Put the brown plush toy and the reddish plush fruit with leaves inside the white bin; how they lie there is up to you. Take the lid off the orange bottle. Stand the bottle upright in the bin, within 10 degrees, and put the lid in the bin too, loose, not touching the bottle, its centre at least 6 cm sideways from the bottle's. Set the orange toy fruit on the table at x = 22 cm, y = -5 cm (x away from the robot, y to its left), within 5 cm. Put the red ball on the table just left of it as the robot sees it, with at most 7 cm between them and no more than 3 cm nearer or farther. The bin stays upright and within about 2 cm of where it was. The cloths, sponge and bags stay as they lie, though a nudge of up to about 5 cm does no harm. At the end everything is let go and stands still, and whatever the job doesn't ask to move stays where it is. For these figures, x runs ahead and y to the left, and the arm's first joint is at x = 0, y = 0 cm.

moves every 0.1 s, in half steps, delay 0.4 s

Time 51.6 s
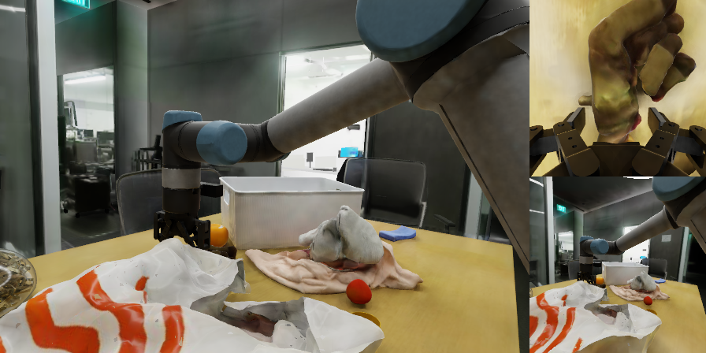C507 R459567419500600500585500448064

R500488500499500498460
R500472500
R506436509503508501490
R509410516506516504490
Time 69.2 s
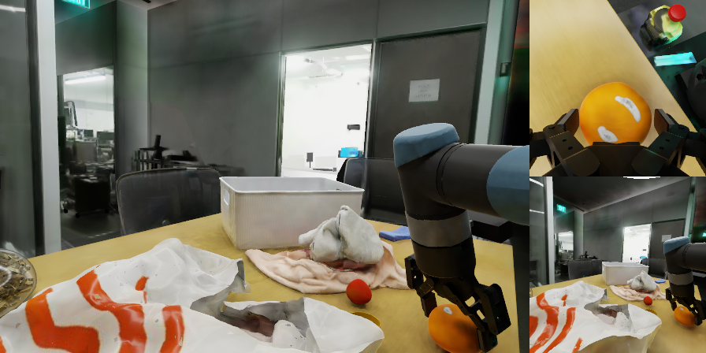C507 R575568368532594512537499407085

R459434526487462516500
R456438531485458517500
R460444529485458517500
R473466519491472510500
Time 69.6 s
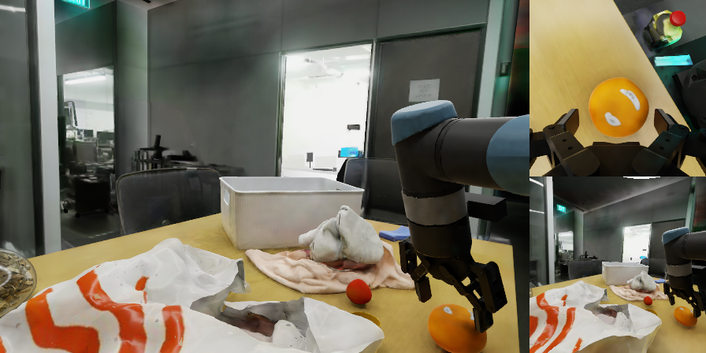C507 R572561368530595512542498409085

R487484510496488506500
hold
hold
R496500500
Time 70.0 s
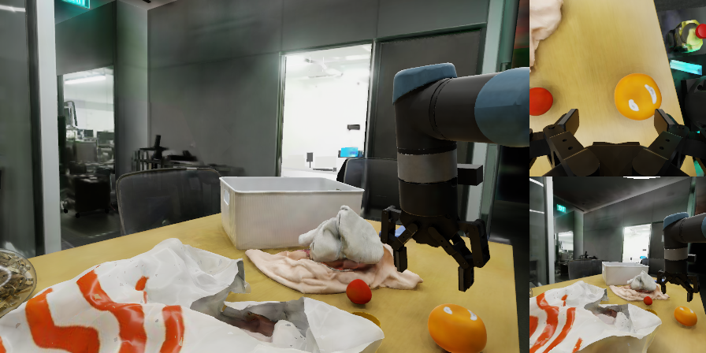C507 R565549373518598510566496425085

hold
hold
hold
hold
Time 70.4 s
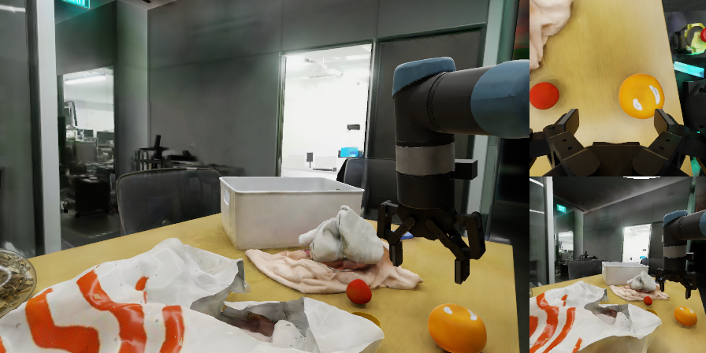C507 R565548374516598509568496427085

hold
R491500510498496501500
R472506537493484505500
R448516573487468512500
R429530602485456517500
R422540612483452518500
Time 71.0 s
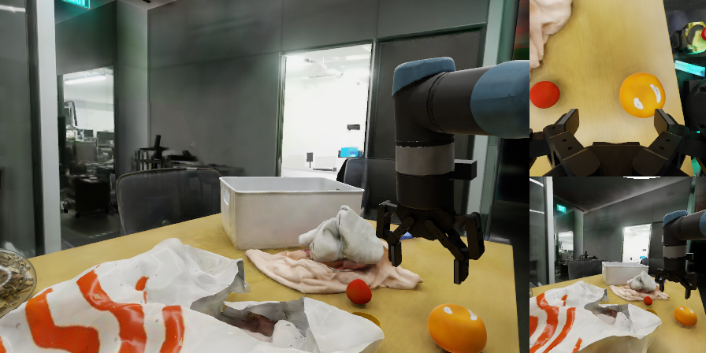C507 R564549374515598509568496427085

R431544602487456516500
R453534571492470512500
R481518534496486506500
R497504510
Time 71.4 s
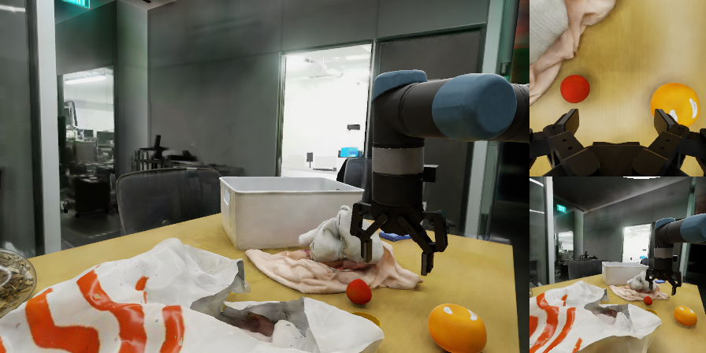C507 R555552387507600504581497442085

R501500502
hold
hold
hold
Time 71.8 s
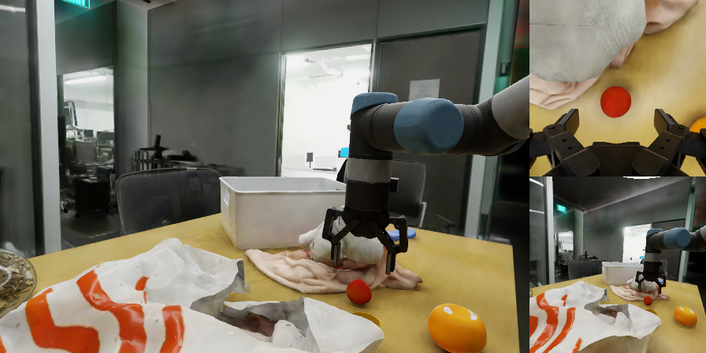C507 R547557398500600500590500457085

hold
R502512504502500499481
R500522506503500501481
R502532504500500500484
R502534499
R501536497
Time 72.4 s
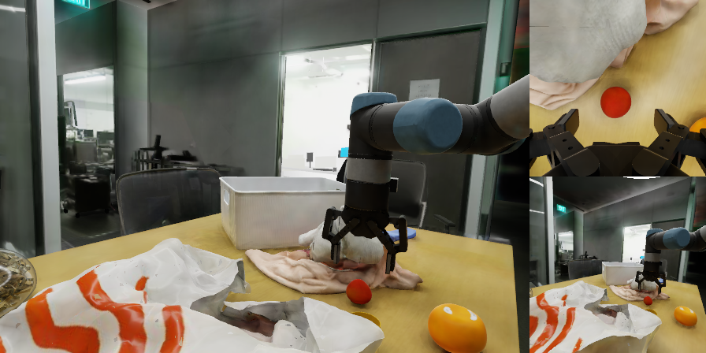C507 R547557399500600500590500457083

R502536499
R502534499
R501526497
R501518497
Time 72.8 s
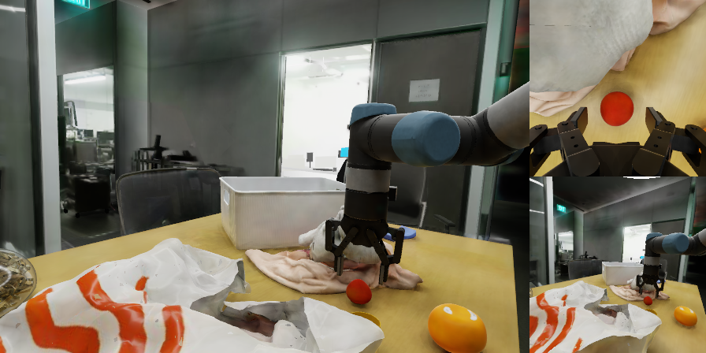C507 R547562399500600500590500457066

R501510497500500500460
R501506497500500500460
R501502497500500500460
R501500497500500500460
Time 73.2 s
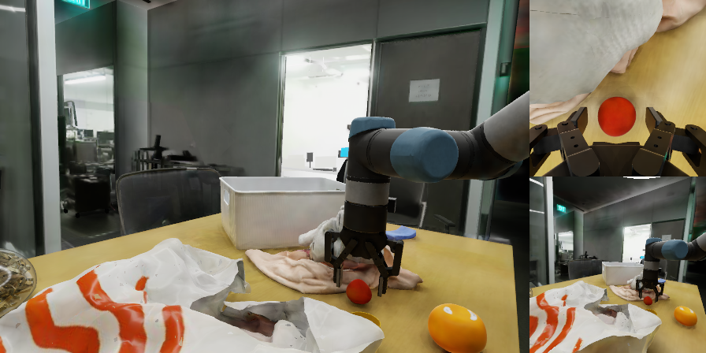C507 R547567399500600500590500457066

R501500497500500500463
R499500498500500500463
R500484500500500500463
R500470500
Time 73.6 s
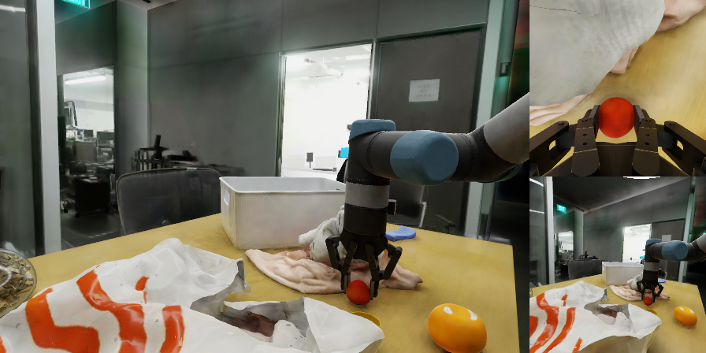C507 R547568399500600500590500457036

R505450476500508500490
R509444453502514499490
R515436425502522499490
R515434416502524499490
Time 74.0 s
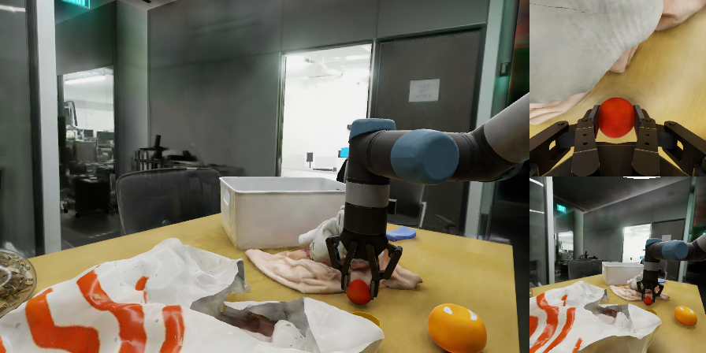C507 R547567399500600500590500457037

R519434408500528500490
R519436408500526500490
R518442413500526500490
R516446418500526500490
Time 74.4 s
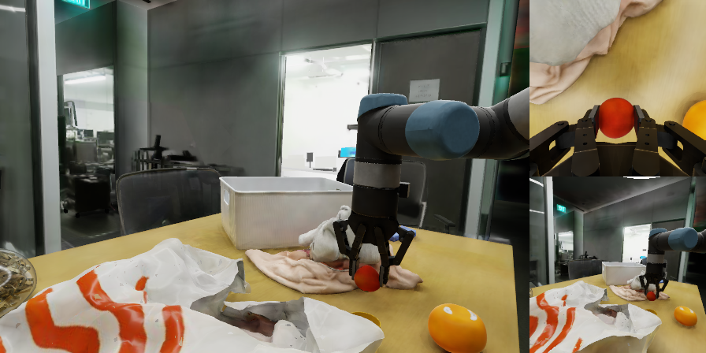C507 R549557390500600500586500449037

R508466451500518500490
R502484480500508500490
hold
hold
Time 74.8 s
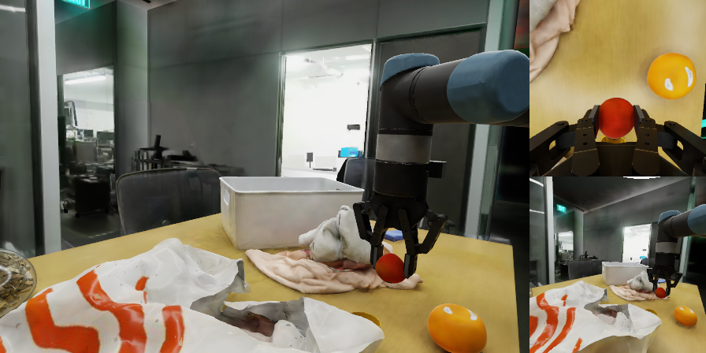C507 R552546374500600500576500435037

hold
R515520483
R546574444
R570626413
R562624419
R533570459
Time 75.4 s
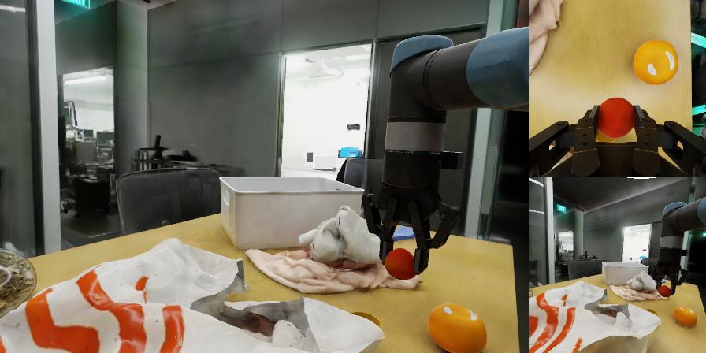C507 R553543369500600500572500431037

R509520490
hold
hold
hold
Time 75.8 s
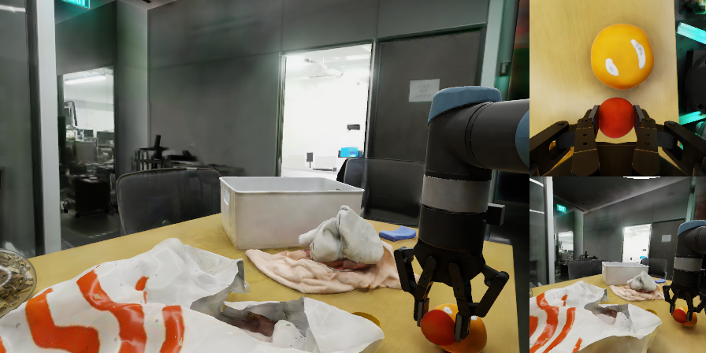C507 R563561357500600500572500431037

hold
R502512499
R502524499
R504534498
R503522501
R502516499
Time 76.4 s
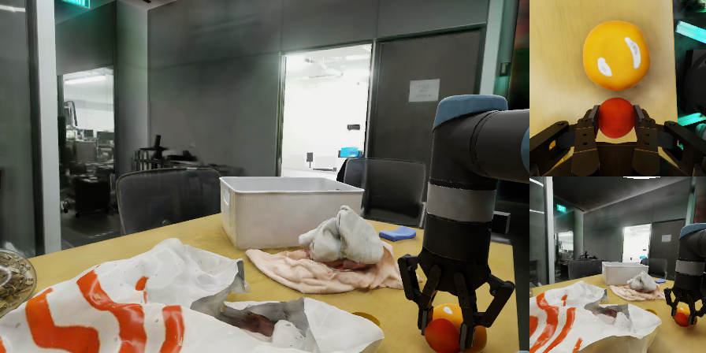C507 R563563356500600500572500431037

R500510500
R499508498500500500525
R500504500500500500525
R499502498500500500525
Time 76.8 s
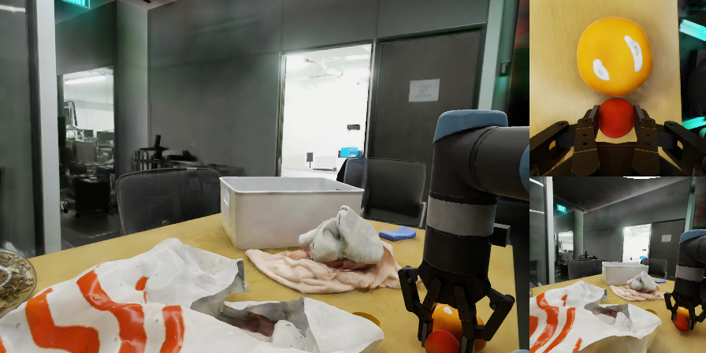C507 R564567356500600500572500431037

R500500500500500500518
R501486497498500501507
R502470499
R482448503500488500523
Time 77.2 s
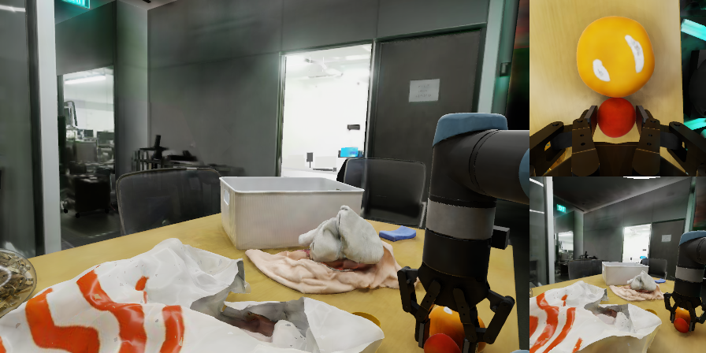C507 R564568357500600500572500431049

R463436509502476499523
R442436511500462500520
R436442513500458500509
R455466507500470500500
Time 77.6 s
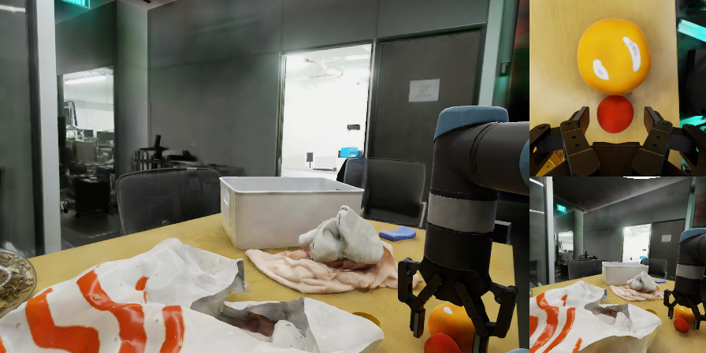C507 R564564356500600500573500431063

R480484504500486500500
hold
hold
hold
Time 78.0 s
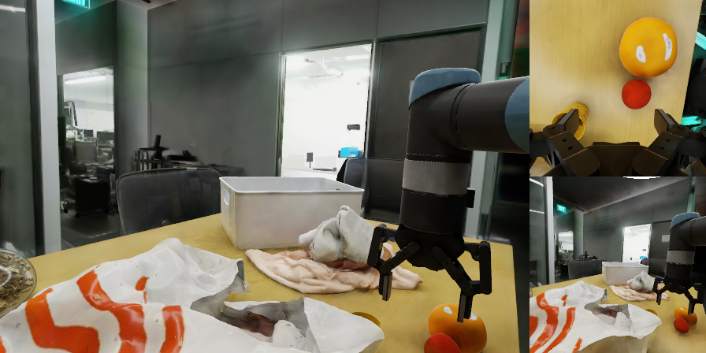C507 R554554358500600500585500448085

hold
R483500505500498500500
R440506516500492500500
R399514522500488500500
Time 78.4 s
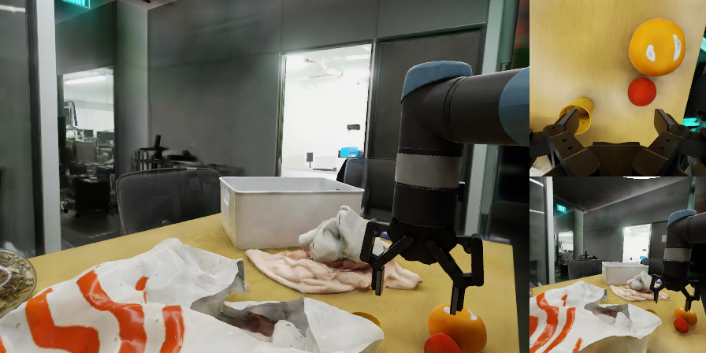C507 R553553358500600500587500451085

R400518515500488500500
R444512506
R483504500
hold
hold
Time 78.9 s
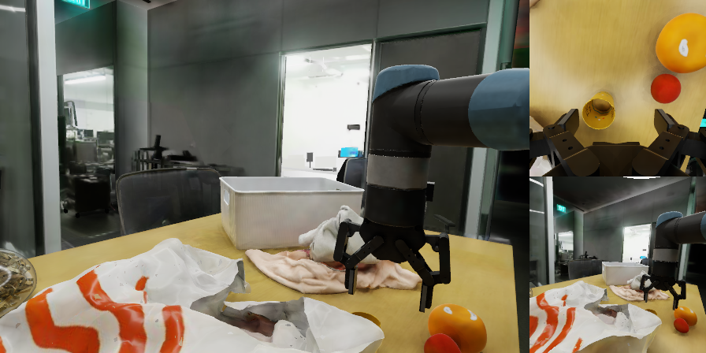C507 R542554361500600500589500455085

hold
R500512500502500499481
R502524499502500499481
R502534499499500498484
R504534498
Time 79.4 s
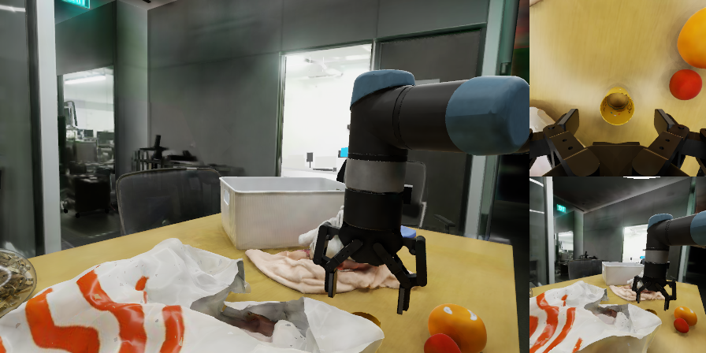C507 R537556361500600500590500457085

R504536498
R504528498
R502520499
R502512499
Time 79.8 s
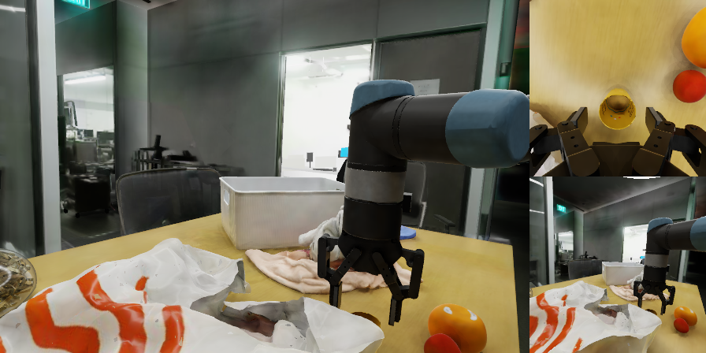C507 R537559361500600500590500457066

R502510499502502499460
R504504498502502499460
R504502498500500500460
R504500498499500498460
